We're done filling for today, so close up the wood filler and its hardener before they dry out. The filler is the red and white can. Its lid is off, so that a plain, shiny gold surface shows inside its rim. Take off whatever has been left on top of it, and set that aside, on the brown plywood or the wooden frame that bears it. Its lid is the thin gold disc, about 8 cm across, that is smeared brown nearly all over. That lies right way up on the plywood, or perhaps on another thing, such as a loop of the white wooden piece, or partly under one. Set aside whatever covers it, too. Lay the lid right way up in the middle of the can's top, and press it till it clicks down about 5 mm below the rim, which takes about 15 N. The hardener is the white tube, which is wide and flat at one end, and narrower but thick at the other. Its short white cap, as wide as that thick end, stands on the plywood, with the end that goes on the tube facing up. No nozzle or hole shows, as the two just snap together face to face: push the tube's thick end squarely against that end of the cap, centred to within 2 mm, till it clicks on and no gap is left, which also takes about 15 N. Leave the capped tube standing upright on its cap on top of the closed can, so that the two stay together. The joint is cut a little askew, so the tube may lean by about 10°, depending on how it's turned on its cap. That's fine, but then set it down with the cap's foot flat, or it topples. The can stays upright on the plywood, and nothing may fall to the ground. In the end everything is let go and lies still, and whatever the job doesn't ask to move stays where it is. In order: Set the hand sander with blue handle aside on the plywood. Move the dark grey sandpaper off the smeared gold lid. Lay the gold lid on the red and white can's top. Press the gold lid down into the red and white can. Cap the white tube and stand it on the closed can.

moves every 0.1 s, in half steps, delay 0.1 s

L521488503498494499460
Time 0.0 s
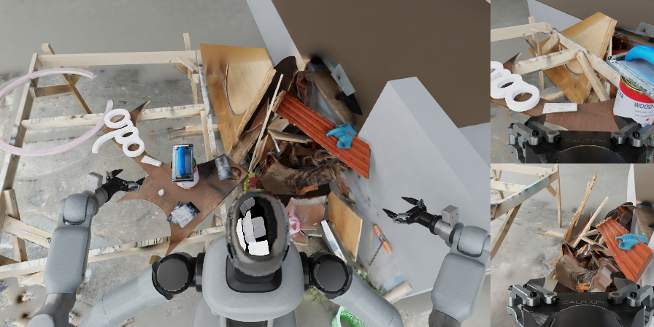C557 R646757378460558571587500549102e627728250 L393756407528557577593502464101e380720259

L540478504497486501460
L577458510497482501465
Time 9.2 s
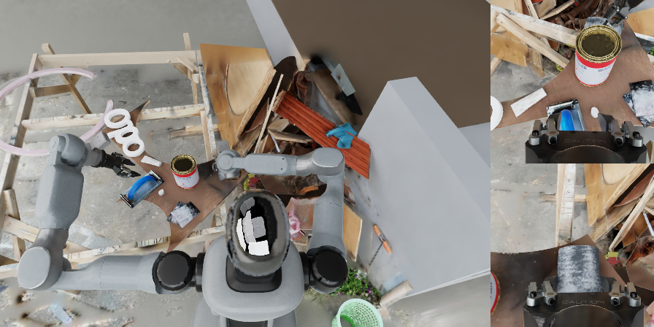C557 R480790438489586549598500522065e576708386 L397752407542587527554500416056e369707299

R463494405
R444500410
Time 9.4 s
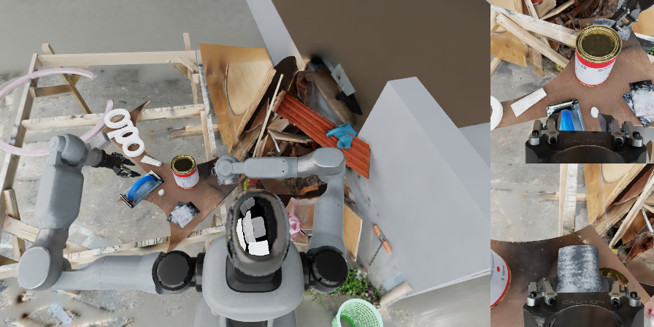C557 R478789430489586549598500521065e575707386 L397752407542587527554500416056e369707299

R448512434e450492509
R464522458e461492505
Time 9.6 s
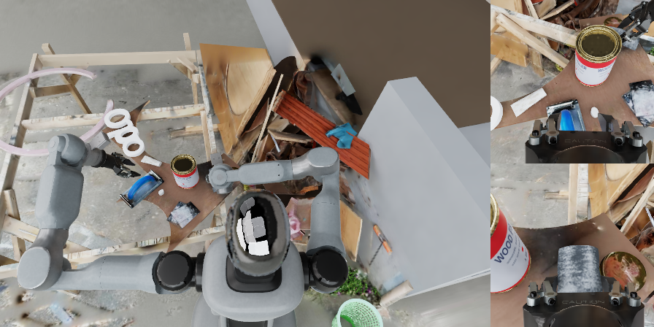C557 R472789421488586549598501522065e571708387 L397752407542587527554500416056e369707299

R486522487
R495524498
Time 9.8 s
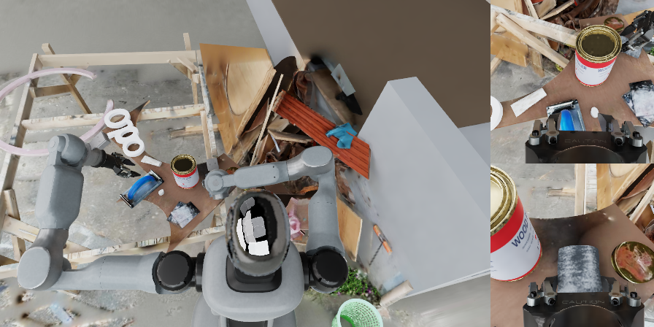C557 R469792418488586549597501523065e567707388 L397752407542587527554500416056e369707299

R501516503500500500514
R500506500500500500512
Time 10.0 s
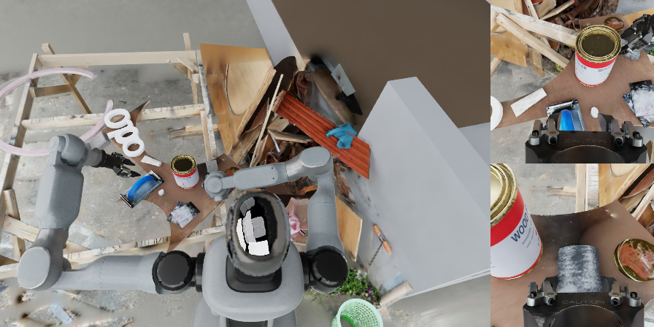C557 R469794418488586549597501523066e567708388 L397752407542587527554500416056e369707299

R500502500500500500509
hold
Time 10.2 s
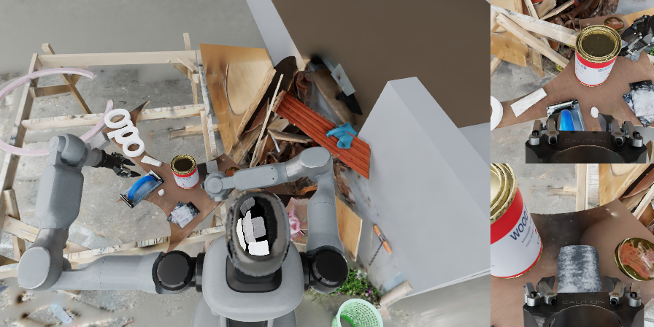C557 R469794418488586549597501523075e567708388 L397752407542587527554500416056e369707299

hold
hold
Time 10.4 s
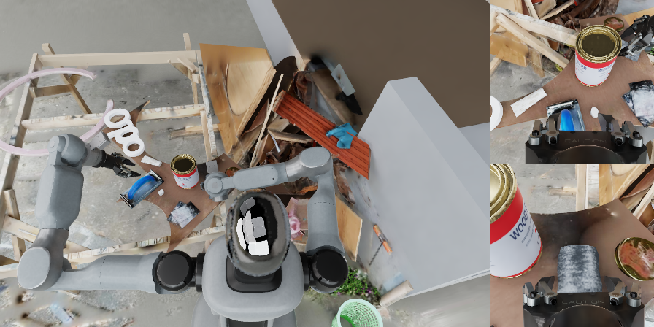C557 R469794418488586549597501523076e567708388 L397752407542586527554500416056e369707299

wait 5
R501472487 L523500508499506506513
R504448476 L545500513497512512513
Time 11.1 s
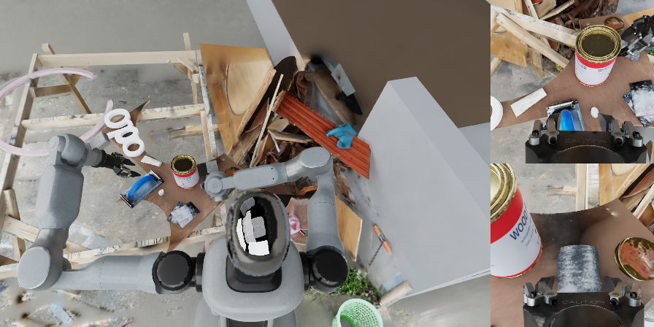C557 R470794417488587549597500523076e567708388 L397752407541587527554501416059e369707300

R501432459508486508500 L582500523494524519509
R501434444515472511500 L598500530494528524500
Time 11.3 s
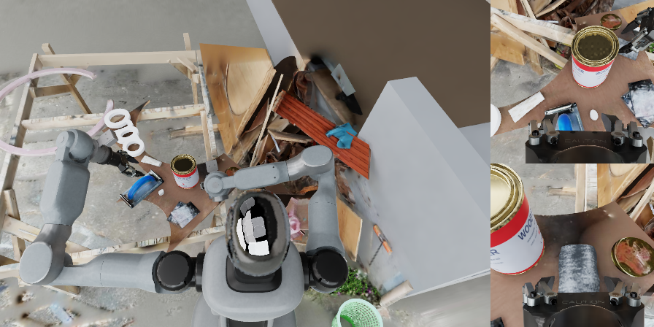C557 R470788414487586550597501524076e569705387 L402752409538589524549502413068e369706305

R498454425521454516500e574456485 L611504531491532526500
R493470416528440521500e594470476 L608504528491532526500
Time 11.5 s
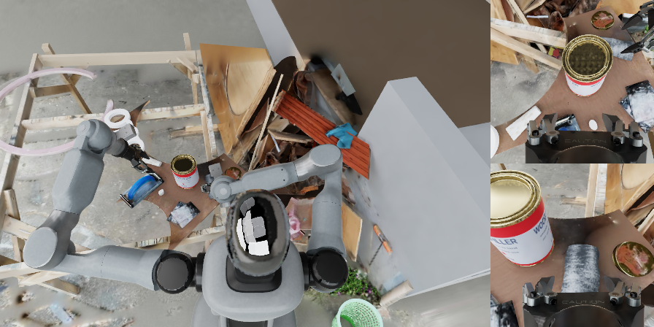C557 R469781409476581553593504536076e575702386 L413752413532593518540504408069e370702314

R505486410531436520500 L610504529492530527500
R502490407528436521500 L610504529493528525500
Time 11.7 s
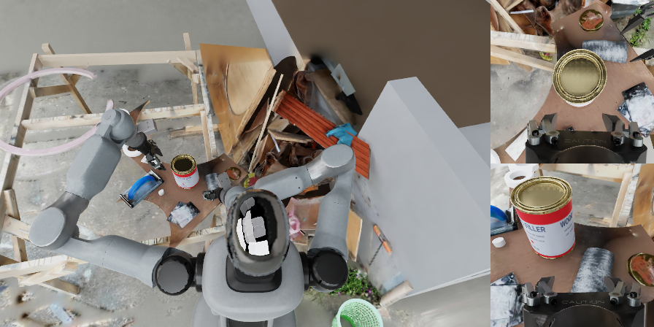C557 R468778401456571555582506557076e585699383 L424752416525596512529504404069e374695325

R505494419523446517500 L616502529492526523520
R507496433520456513500 L614504528494522519520e589378590
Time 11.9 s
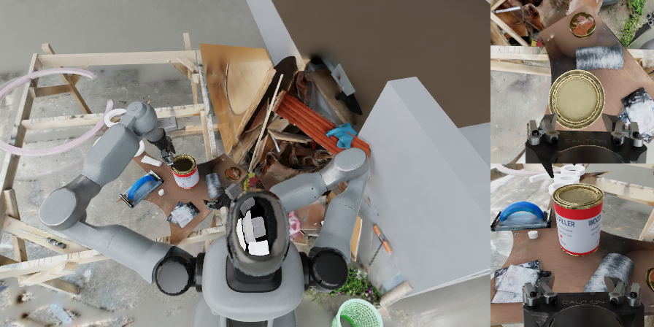C557 R467776393438561550566505575076e595699380 L437752419518598507518504402072e380687336

R505496454513470510500 L610504529496516518514
R507500470508480506500 L609506526497512516500
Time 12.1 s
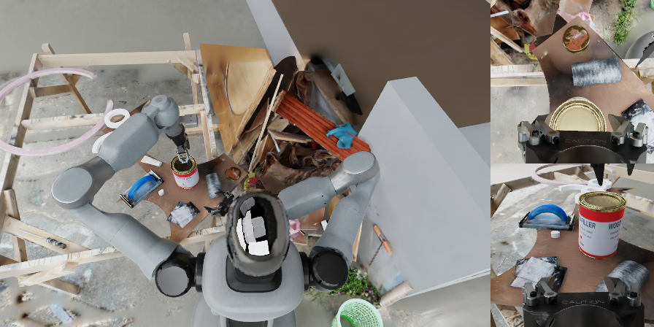C557 R467775386428554544554502584076e601699377 L450751422513599504511503401087e390675346

R502498486505490504500 L613508526496512514500
R504502495 L613510526496510514500
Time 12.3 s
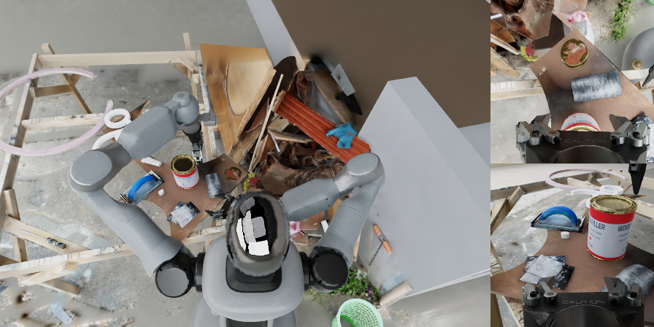C557 R467775384425551541548501588076e604699375 L463752425508600502506502400089e401666353

L609536526500508511500e625456559
L601556525500508509500
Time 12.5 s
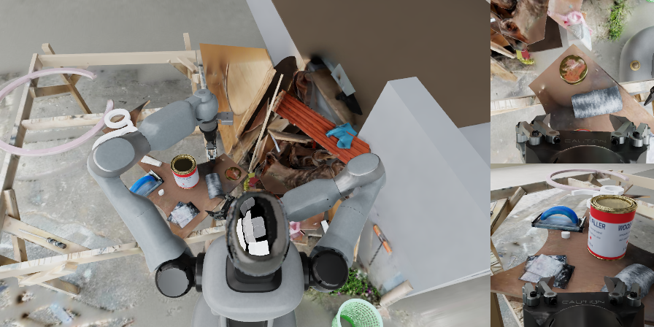C557 R467775384424551541548501588076e604699375 L475754427504600501502501400089e414661360

L567590512499506508500
L545614507e558530547
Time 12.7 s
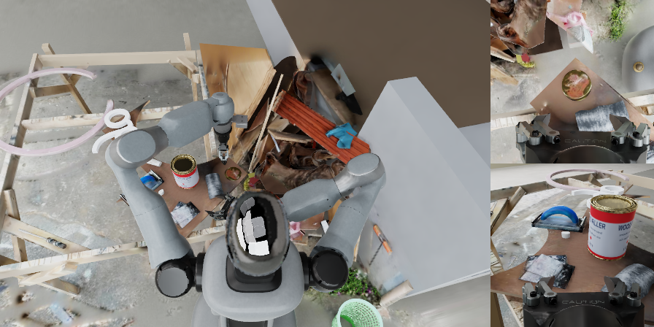C557 R467775383424551541548501588076e604699375 L485761429502600501499501400089e424660366

L522610501
L514594498
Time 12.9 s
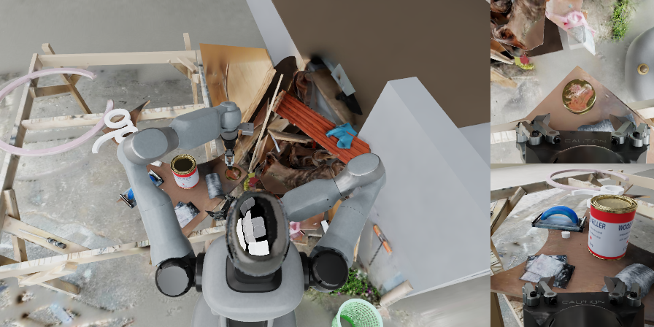C557 R467775383424551541548501588076e605699375 L489772430501600501499501400089e429664370

L510566498
L508548497e535498511
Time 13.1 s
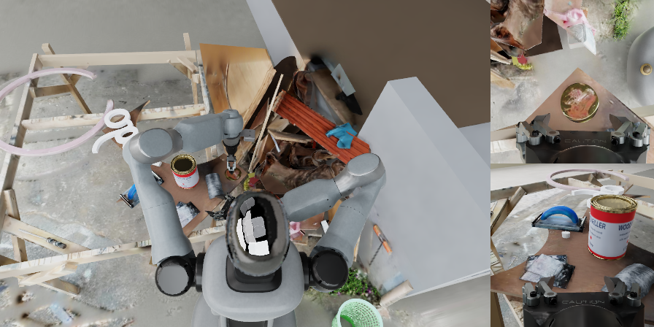C557 R467775383424551541548501588076e605699375 L491781430501600501498501400089e431667373

L502524501e530486502
L494506504
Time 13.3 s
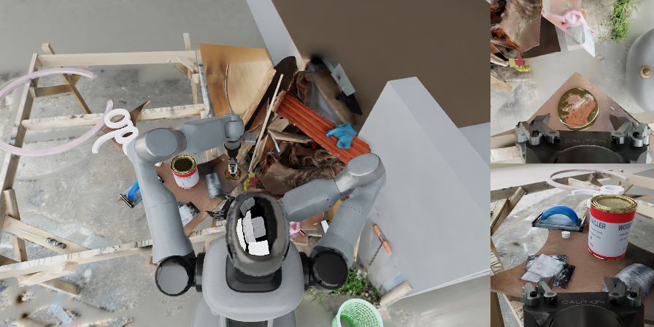C557 R467775383424551541548501588076e605699375 L492785429501600500499500400089e434667374

L497500503
hold
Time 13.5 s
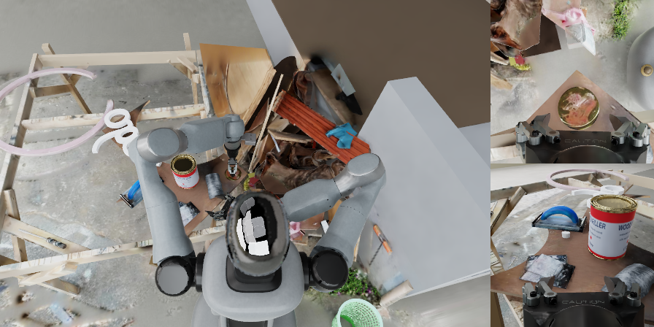C557 R467775383424551541548501588076e605699375 L491785429501600500499500400089e435667374

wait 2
L497526501500500500492
L498548499500500500492
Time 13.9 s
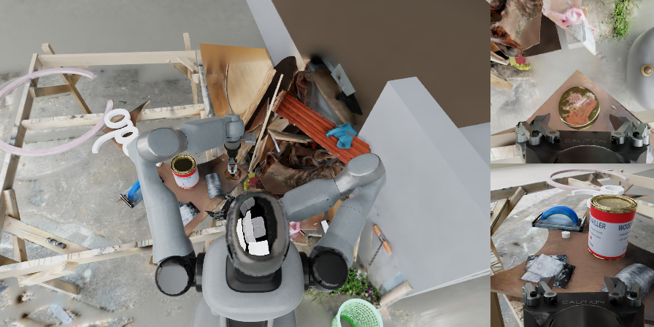C557 R467775383424551541548501588076e605699375 L491786430501600501499501400088e435667374

L498552495497500501494e521512511
L501538498e527500508
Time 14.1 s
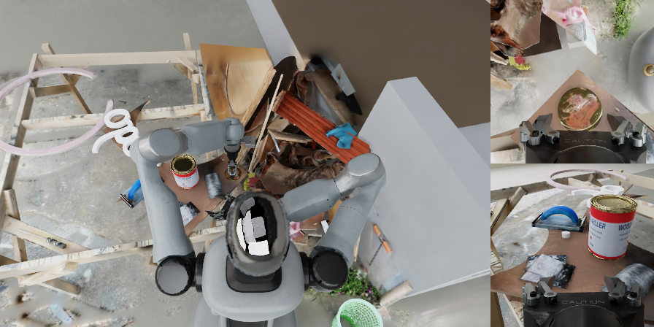C557 R467775383424551541548501588076e605699375 L491791429501600500499500400082e435669376

L497522503
L496516498
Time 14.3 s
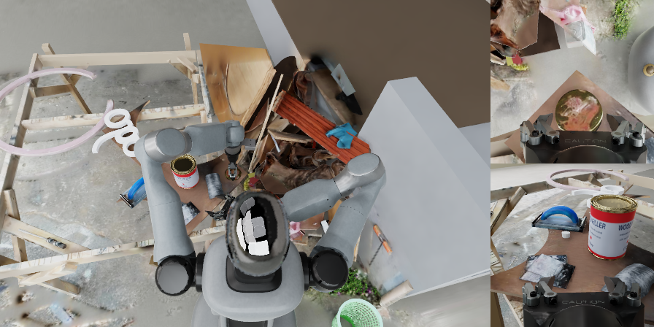C557 R467775383424551541548501588076e605699375 L491794429500600500498500400082e438670376

L499510497
L500506496e516488498
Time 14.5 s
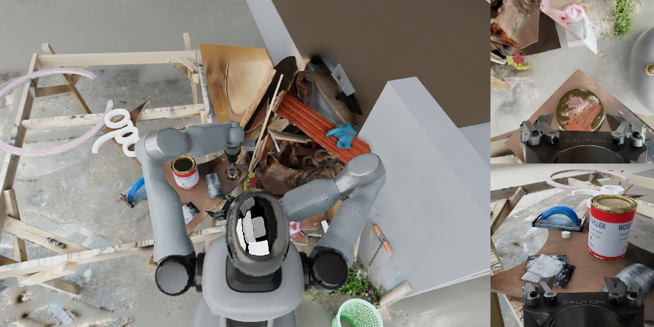C557 R467775383424551541548501588076e605699375 L491795430500600500498500400082e438670376

L499504497500500500479e521484496
L497502501502502501479
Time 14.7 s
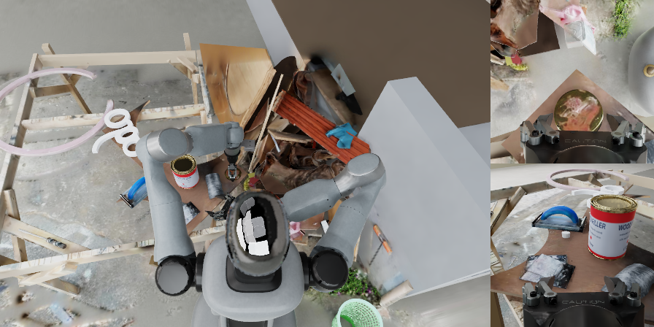C557 R467775383424551541548501588076e605699375 L491795429501600500499500400078e439669376

L500502500500500500486
L500500500499500502489
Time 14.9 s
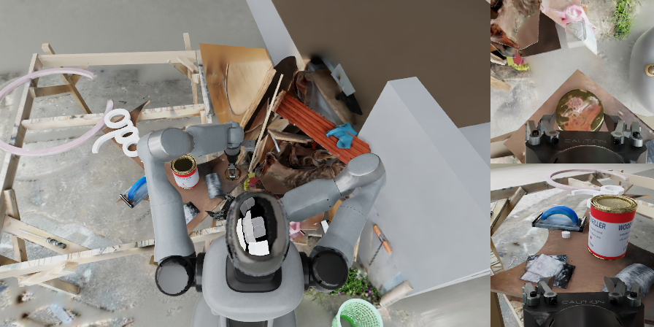C557 R467775383424551541548501588076e605699375 L491795429501600500498500400073e440668376

L500500500499500502489
L500500500500500500489
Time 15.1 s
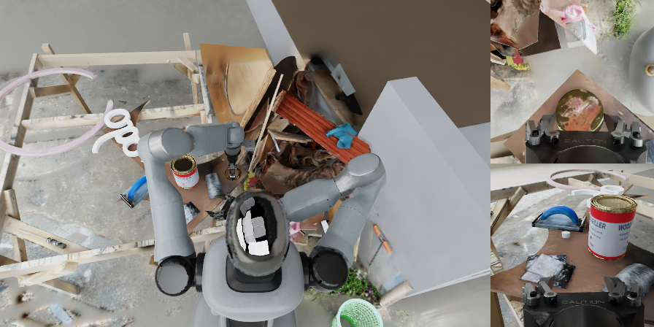C557 R467775383424551541548501588076e605699375 L491795429500600500498500400073e441668376

hold
Le507494499
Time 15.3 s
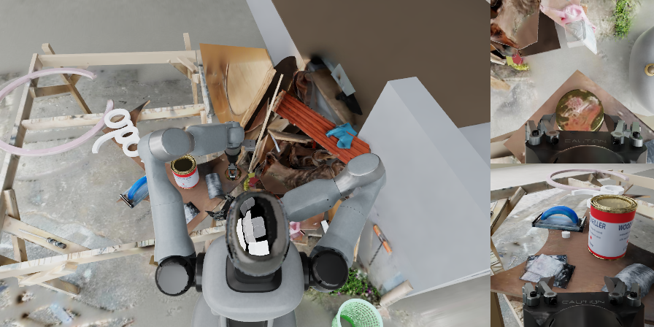C557 R467775383424551541548501588076e605699375 L491795429500600500498500400073e441668376

Le509494500
hold
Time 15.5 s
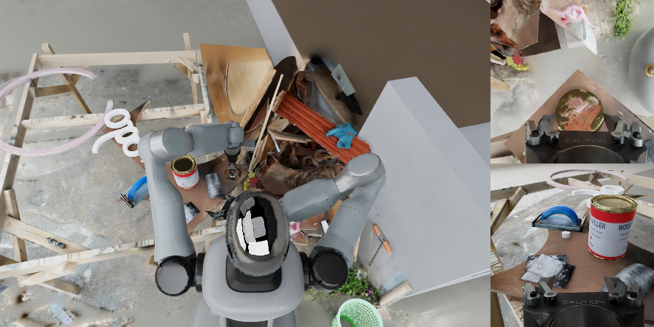C557 R467775383424551541548501588076e605699375 L491795430501600500498500400073e441667376

hold
hold
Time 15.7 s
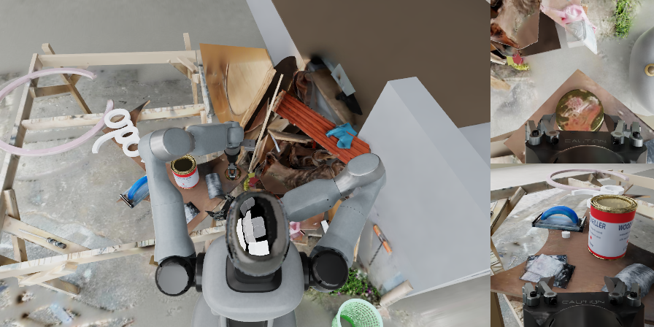C557 R467775383424551541548501588076e605699375 L491795430500600500498500400073e442667376

hold
L496474500
L492448499
L464418497500506500490
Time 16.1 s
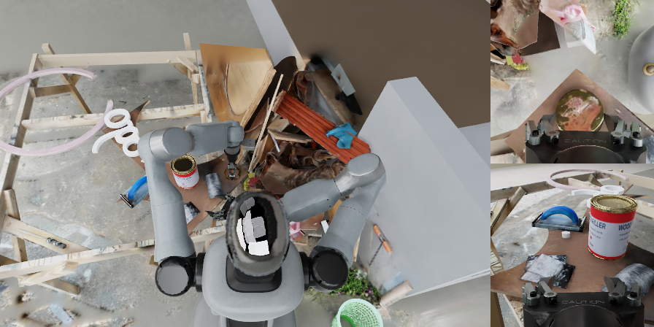C557 R467775383424551541548501588076e605699375 L491792429500600500498500400073e441665374

L439404490500512500490
L423396492500512500490
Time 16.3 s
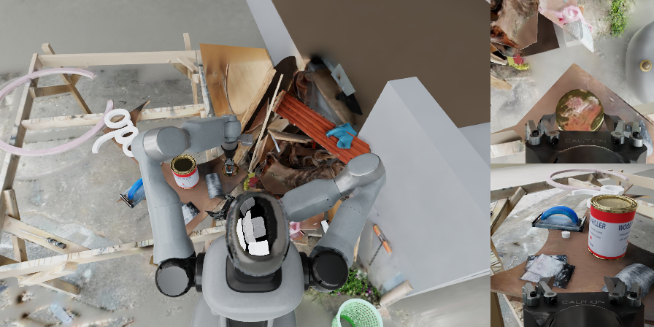C557 R467775383424551541548501588076e605699375 L486782429500600500494500400073e438659370

L421398485500514500490
L411406485500514500490
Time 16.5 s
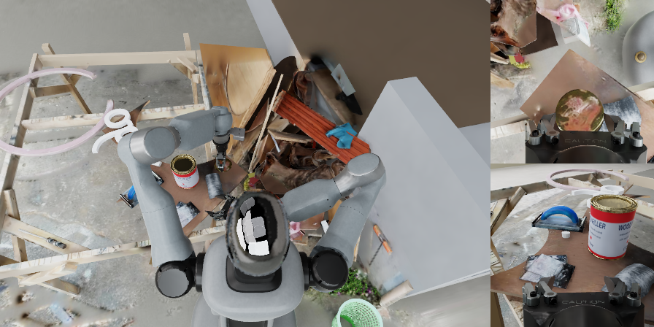C557 R467775383424551541548501588076e605699375 L478771428500600500489500401073e433652363

L402416483500514500490
L388448481500514500490
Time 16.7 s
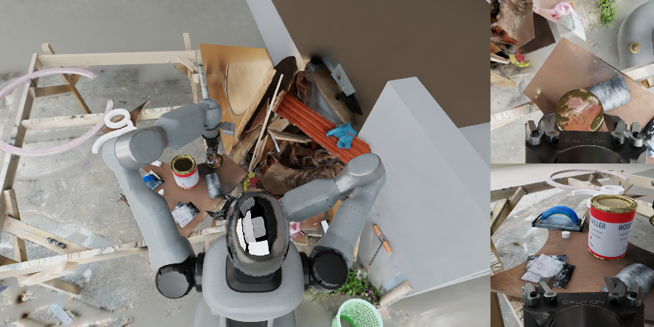C557 R467775383424551541548501588076e605699375 L469761426500600500483501401073e427648356

L378472479500514500490
L388494477497510501490
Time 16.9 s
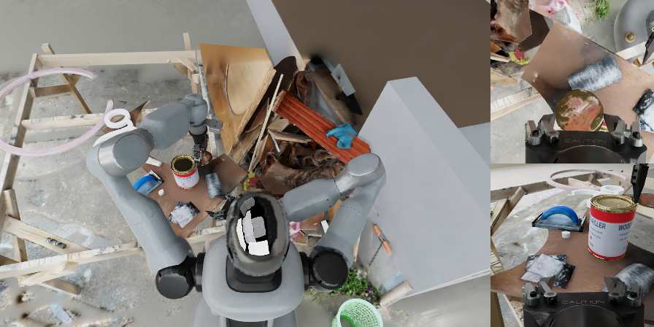C557 R467775383424551541548501588076e605699375 L457756425500600501477501403073e420646350

L405500482498508499490
L440512487498506499490e460516482
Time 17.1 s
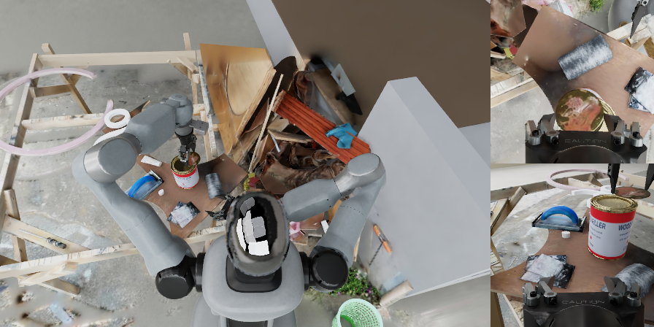C557 R467775383424551541548501588076e605699375 L445755423500600501473501404073e414646346

L468522493
L492516494
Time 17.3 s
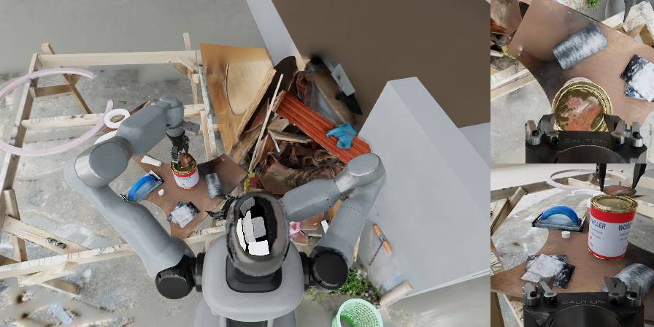C557 R467775383424551541548501588076e605699375 L440757422500600500472501404073e411648344

L496506498
hold
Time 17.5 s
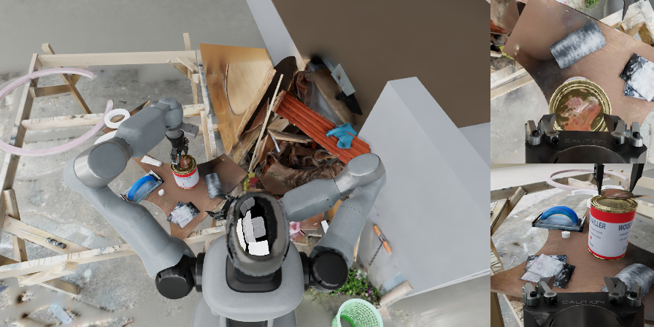C557 R467775383424551541548501588076e605699375 L439758422501600500472500404073e410648344

hold
L498510499500492500490
L496520498500484500490
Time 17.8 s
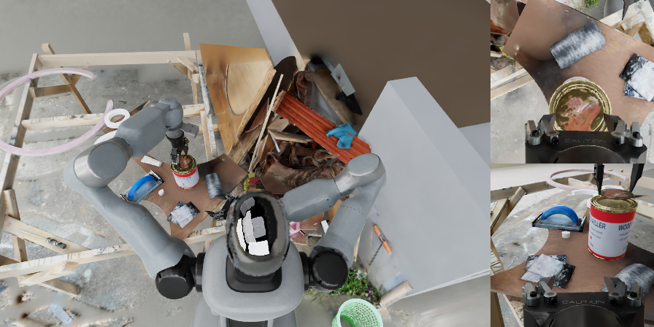C557 R467775383424551541548501588076e605699375 L439758422501600500473500404073e410648344

L497522497500490500490
L499520497
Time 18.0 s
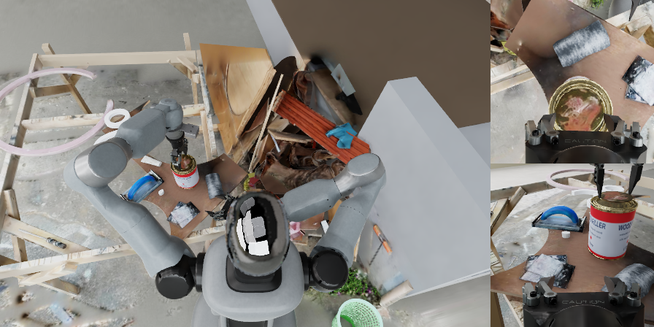C557 R467775383424551541548501588076e605699375 L439760422501600501478501402073e410649345

L499512497500498500514
L497504497499498502509
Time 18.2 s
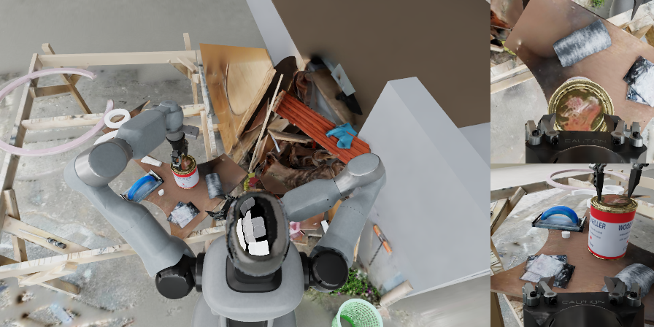C557 R467775383424551541548501588076e605699375 L439762422501600501478501402074e410649345

L498498499500498500506
L500494500
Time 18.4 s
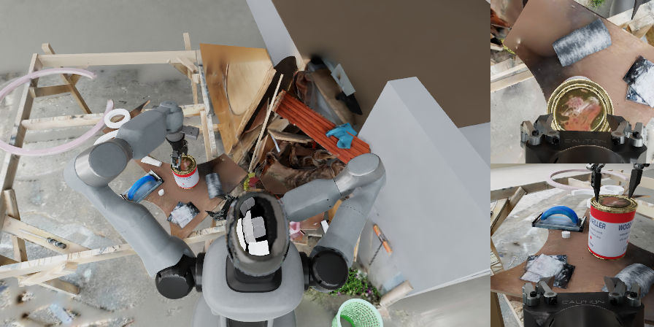C557 R467775383424551541548501588076e605699375 L439762422500600501479501402081e409649345

L500488500
L498484499
